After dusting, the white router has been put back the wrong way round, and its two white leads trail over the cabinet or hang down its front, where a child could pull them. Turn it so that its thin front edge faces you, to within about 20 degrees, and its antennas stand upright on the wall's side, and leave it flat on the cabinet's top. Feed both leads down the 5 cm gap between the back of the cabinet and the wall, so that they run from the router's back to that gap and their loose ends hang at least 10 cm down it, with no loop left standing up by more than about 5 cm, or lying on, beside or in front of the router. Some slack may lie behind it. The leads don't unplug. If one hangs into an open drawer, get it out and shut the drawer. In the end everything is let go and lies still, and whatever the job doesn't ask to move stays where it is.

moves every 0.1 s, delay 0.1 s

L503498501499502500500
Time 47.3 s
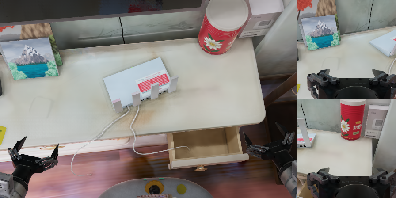C575 R586768302476558578595497531104e582730155 L419771292518560578597500478104e438732150

L505497503499505501500
L511491507498511502500e456488503
L516488509496515503500e439484508
L521486510493520505500
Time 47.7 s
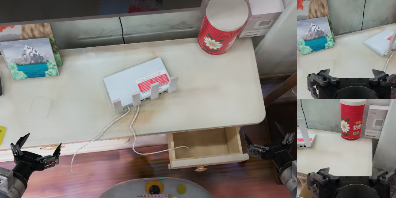C575 R586768302476558578595497531104e582730155 L423768294525562574595501467104e426730152

L526483512493523505500
L525480515494525505500
L524483513493525505500
L522485513493524506500e423441561
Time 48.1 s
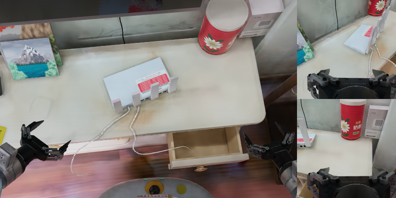C575 R586768302476558578595497531104e582730155 L435761298543571556578501438104e394717167

L523486514493524506500e438444568
L525488515495524506500
L526489516496525506500
L528492516497525506500
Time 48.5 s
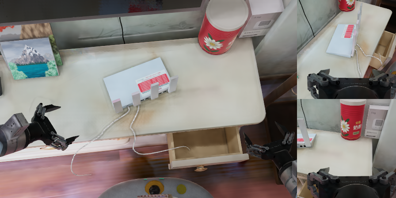C575 R586768302476558578595497531104e582730155 L446755303553578533552500414104e371694196

L528494518499525507500
L528496517499524507500
L529496517498524507500
L529496517498525507500
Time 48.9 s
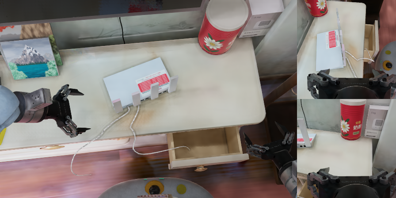C575 R586768302476558578595497531104e582730155 L459752309555583511517502402104e368668228

L529495519499525507500
L529496520500525507500
L529496520500525506500
L526499520501524505500
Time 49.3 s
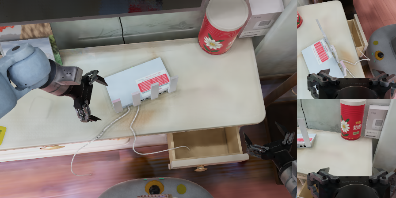C575 R586768302476558578595497531104e582730155 L474750315546588488475500403104e384650260

L524501520502524505500
L522503518503525505500
L522503519504525504500
L521504519504524504500
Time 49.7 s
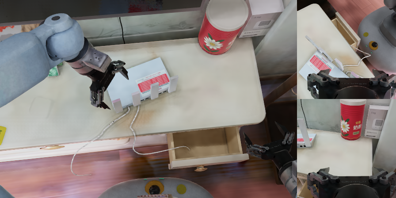C575 R586768302476558578595497531104e582730155 L482751320535591478446501416104e398646276

L522504519504524504500
L522504518504524504500
L522504518503524504500
L519504516503522503500
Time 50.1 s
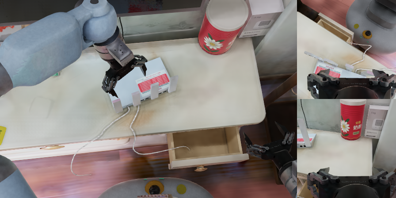C575 R586768302476558578595497531104e582730155 L490753326521594473420500440104e414647288

L517503515503518502500
L511502510502512502500
L508501507501507501500e519496506
L503500504501503500500e510495502
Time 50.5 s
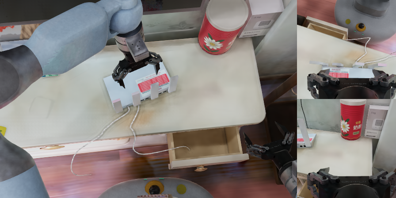C575 R586768302476558578595497531104e582730155 L496754331511595472408499460104e426648294

L500500503
hold
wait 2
L500505498
L501510497
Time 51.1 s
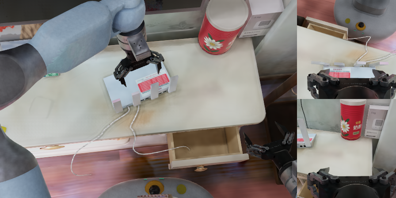C575 R586768302476558578595497531104e582730155 L497754331511596473408500462104e428648295

L503520493
L504528492499500501500
L504534490
L503536492
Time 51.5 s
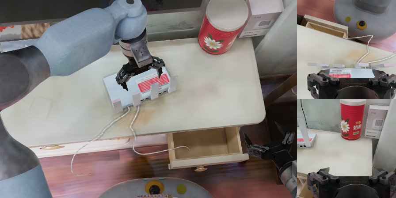C575 R586768302476558578595497531104e582730155 L498764329511596473408500462104e429652297

L501537493
L502537493
L502528495e497526506
L501520497e494523504
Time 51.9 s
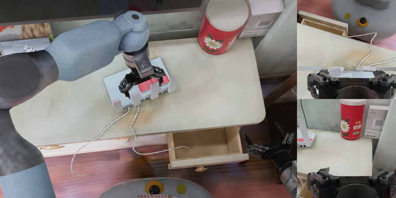C575 R586768302476558578595497531104e582730155 L498776327510596473407499462104e430657299

L503508499500499499460
L502502500500500500460
L501499501500500500460
L500500500500500500460
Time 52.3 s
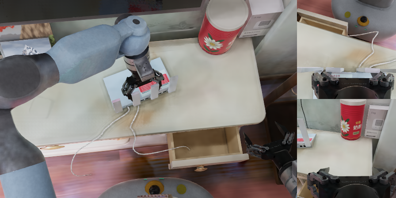C575 R586768302476558578595497531104e582730155 L499780327510596473408499462092e429662300

L500500500500500500460
L500500500500500500460
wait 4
L501499501500498500490
L502498502499495499490
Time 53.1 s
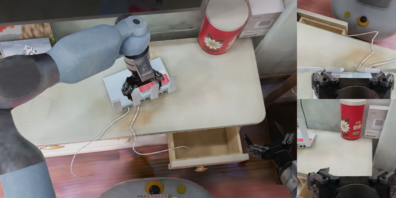C575 R586768302476558578595497531104e582730155 L499780327510596473408499462093e429662300

L505496504498489499490
L507495507498484498490
L507495509498480498490e485510496
L507496511498477497490e482512496
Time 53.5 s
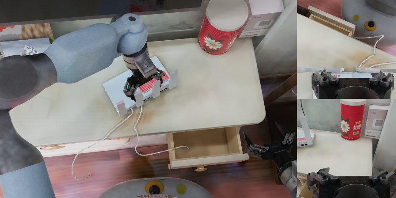C575 R586768302476558578595497531104e582730155 L501779329518595473418499443093e426664299

L507497511498477496490
L506498512498477497490
L504499511497477497490
L503499512498477496490
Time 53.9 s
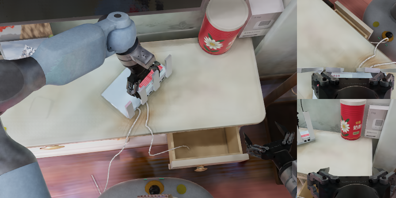C575 R586768302476558578595497531104e582730155 L503778333528593477439499421093e420667297

L499499514499477496490
L498498513499478496490
L497498512498478496490
L495499513498477495490
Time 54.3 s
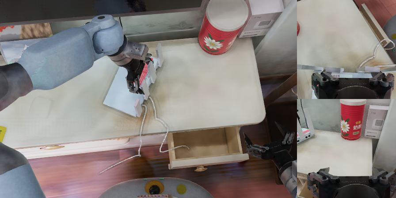C575 R586768302476558578595497531104e582730155 L502778340539591487469500405093e413670294

L493499514499477495490e476512486
L492499513500477496490
L492499512500478496490
L490499512500478495490
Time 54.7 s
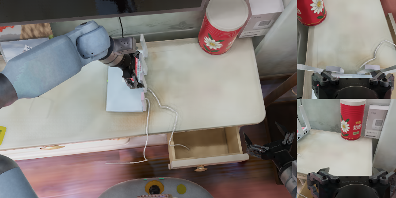C575 R586768302476558578595497531104e582730155 L498778347546589502503500400093e404674289

L488498513500478496490
L487498513500478497490e487499488
L487498512500478498490e491494491
L481500512500478500490
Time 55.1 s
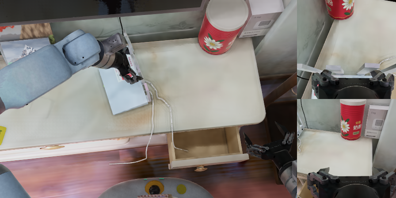C575 R586768302476558578595497531104e582730155 L493777354547586519540499408093e396677283

L478501512500477501490
L480500512500477500490e493497493
L484498511500478499490e497492496
L481498511501478500490
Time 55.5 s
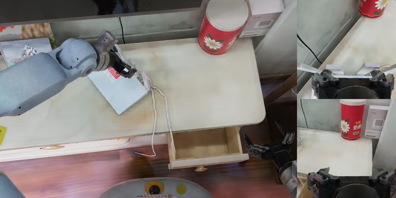C575 R586768302476558578595497531104e582730155 L484778360538587532566499425093e393677281

L478499510501478500490
L480498509500478499490e500492500
L483496510501478499490e504487504
L480498508501478501490
